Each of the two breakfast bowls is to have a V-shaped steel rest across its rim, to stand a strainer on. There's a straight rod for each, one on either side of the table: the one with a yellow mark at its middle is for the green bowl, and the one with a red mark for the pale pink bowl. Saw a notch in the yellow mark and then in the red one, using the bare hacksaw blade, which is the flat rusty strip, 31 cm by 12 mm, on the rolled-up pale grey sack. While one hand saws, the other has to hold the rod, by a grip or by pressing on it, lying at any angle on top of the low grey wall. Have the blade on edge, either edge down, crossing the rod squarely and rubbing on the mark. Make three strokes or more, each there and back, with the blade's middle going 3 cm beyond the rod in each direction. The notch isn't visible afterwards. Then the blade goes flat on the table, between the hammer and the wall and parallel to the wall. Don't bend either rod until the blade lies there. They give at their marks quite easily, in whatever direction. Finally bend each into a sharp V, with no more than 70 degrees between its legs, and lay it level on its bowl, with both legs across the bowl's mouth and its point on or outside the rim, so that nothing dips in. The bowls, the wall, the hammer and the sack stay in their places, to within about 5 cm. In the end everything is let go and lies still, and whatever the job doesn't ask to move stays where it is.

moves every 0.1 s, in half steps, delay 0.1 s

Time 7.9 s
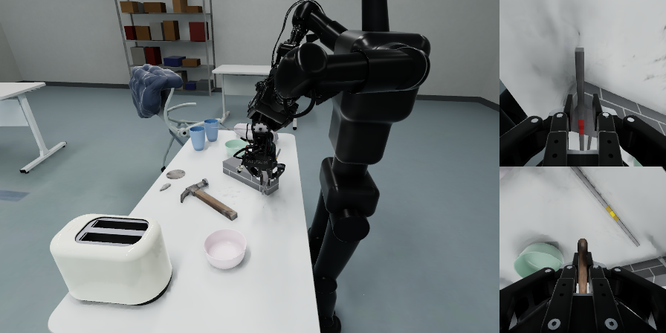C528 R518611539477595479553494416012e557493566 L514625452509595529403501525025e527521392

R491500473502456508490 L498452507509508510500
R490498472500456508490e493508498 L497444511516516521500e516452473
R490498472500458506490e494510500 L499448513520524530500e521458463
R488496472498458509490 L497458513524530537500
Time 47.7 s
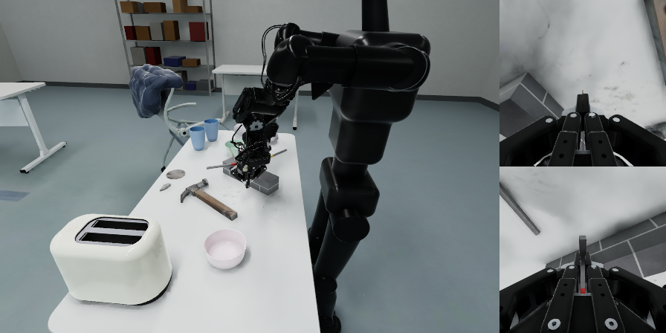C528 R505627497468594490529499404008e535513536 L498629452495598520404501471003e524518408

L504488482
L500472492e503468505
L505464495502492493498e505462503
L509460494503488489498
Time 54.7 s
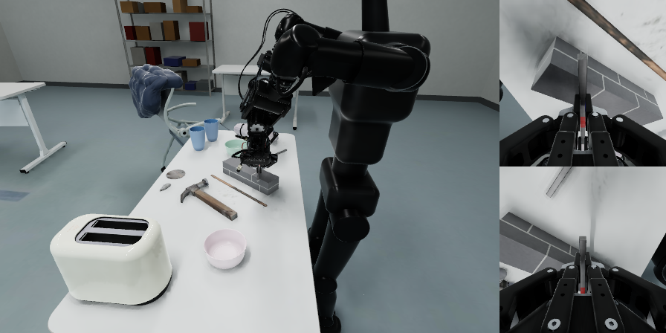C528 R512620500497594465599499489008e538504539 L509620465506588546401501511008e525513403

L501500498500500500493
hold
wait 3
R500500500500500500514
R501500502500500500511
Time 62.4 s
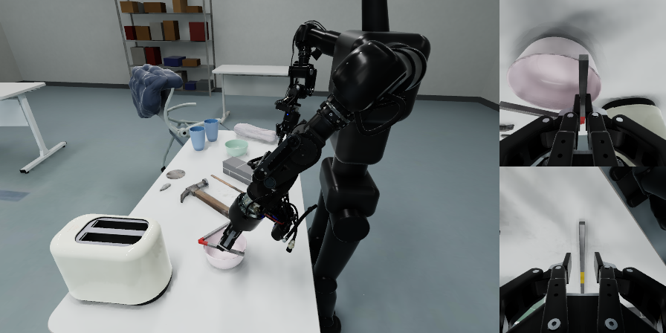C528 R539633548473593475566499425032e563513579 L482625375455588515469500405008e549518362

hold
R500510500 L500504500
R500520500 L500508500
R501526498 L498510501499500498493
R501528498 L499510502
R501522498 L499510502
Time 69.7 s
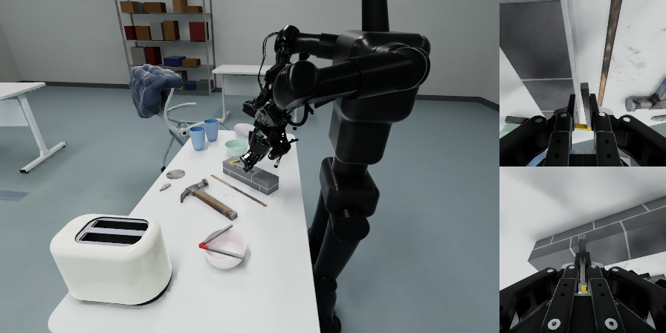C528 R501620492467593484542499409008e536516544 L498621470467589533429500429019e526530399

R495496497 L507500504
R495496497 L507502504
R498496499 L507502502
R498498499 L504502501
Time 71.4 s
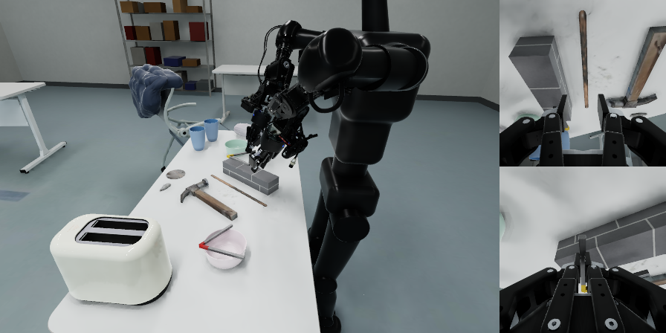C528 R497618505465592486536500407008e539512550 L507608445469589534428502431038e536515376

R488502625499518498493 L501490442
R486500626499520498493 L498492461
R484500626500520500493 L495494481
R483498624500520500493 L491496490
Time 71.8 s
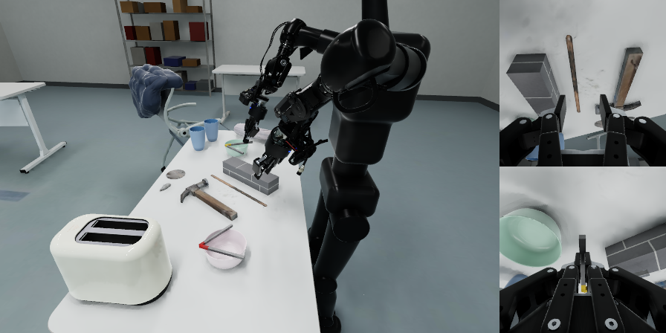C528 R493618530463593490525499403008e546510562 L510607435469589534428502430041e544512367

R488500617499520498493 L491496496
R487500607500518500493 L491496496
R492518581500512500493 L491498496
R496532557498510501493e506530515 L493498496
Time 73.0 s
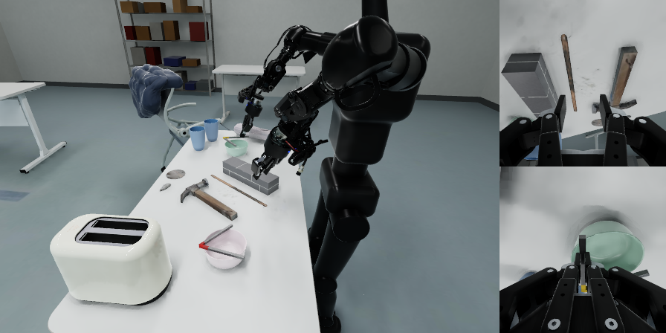C528 R489624558462593496510500400008e551515570 L508607434468588534429500430041e545511367

hold
hold
hold
hold
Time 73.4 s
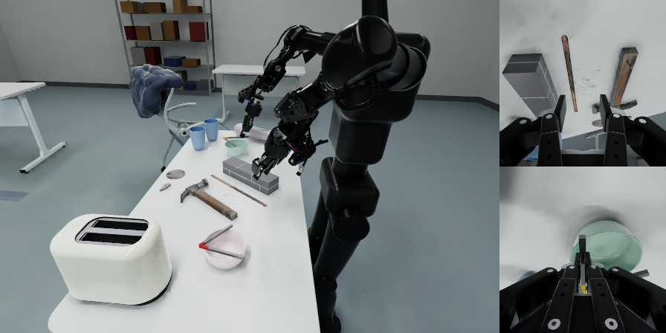C528 R489624558462593496510499400008e551515570 L509607434468589534429501430041e545511367

R501508498
R502514499501500504493
R502518501
R506520500499500502493
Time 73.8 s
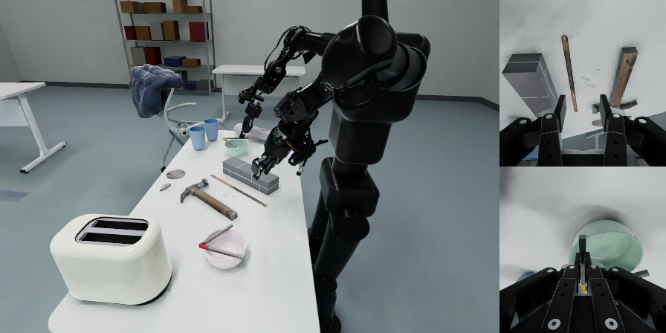C528 R489625558461592496510499400008e551516570 L508607434468588534429501430041e545511367

R502512501499500502515
R502506501500500500515
R501500502502500499512
hold
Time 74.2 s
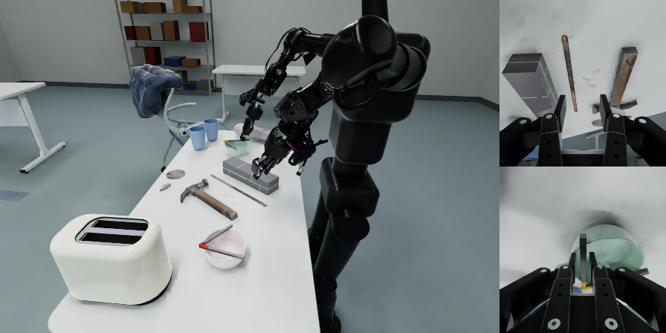C528 R489627558459591495510499400020e551517570 L508607434468588534429501430041e545511367

hold
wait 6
R500486500
R500470500
R508438500
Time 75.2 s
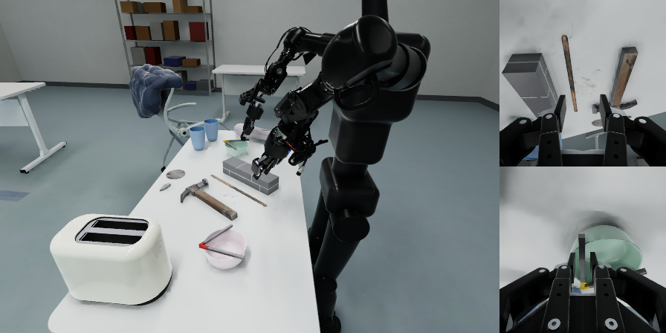C528 R490626557460592495510500401022e552515571 L508607434468588534429501430041e545511367

R521416494
R547414483499500502514
R572420475499500502514
R572436475498502501514
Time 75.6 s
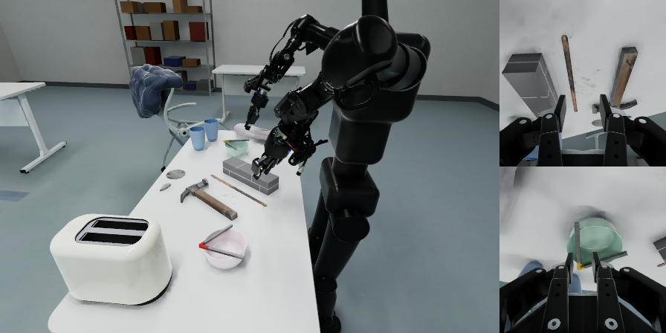C528 R498610555460592496511500401030e560505575 L508607434468588534429501430041e545511367

R556446477498502501508e563478529
R538464486498500501507e547492521
R520476489
R508488498
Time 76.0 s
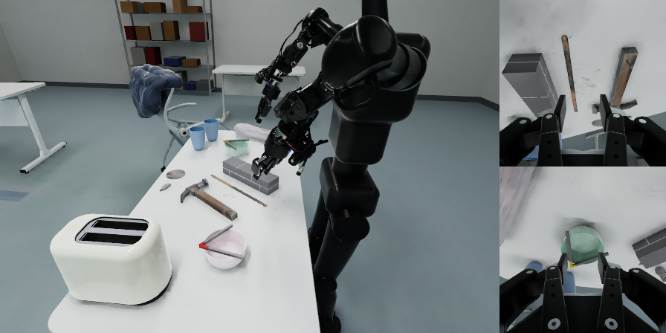C528 R508601551460592495511499401043e571500580 L508607434468588534429501430041e545511367

R502496501
hold
hold
hold
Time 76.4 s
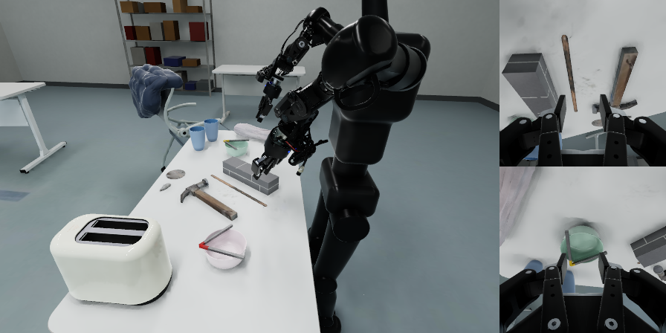C528 R509600550460591495511499401044e572499581 L508607434468588534429501430041e545511367

hold
hold
hold
hold
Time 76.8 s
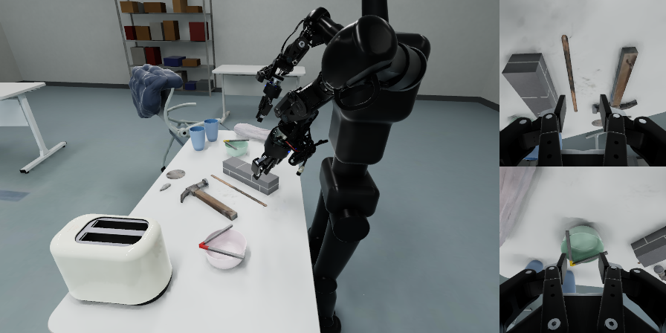C528 R509600551460591495510499401044e573499581 L508607434468588534429501430041e545511367

hold
hold
hold
hold
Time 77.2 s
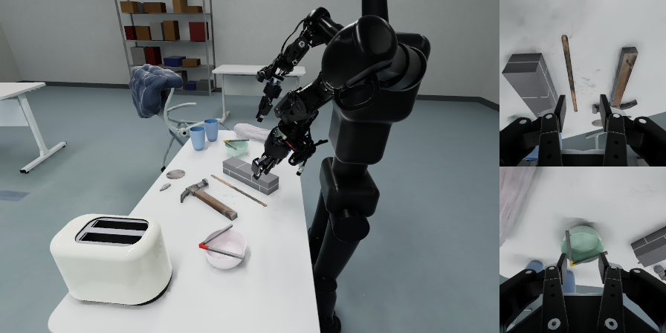C528 R509600551460591495510499401044e573499581 L508607434468588534429501430041e545511367

hold
hold
hold
hold
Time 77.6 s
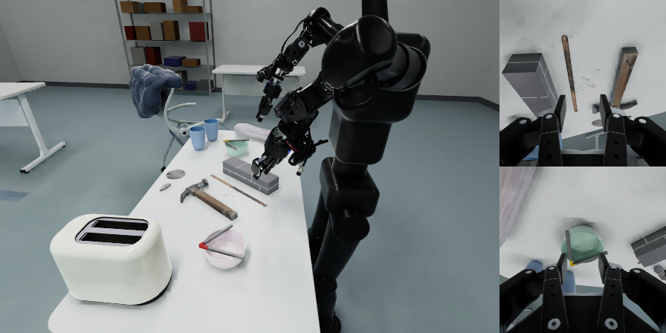C528 R509600551460591495510499401044e573499581 L508607434468588534429501430041e545511367

done
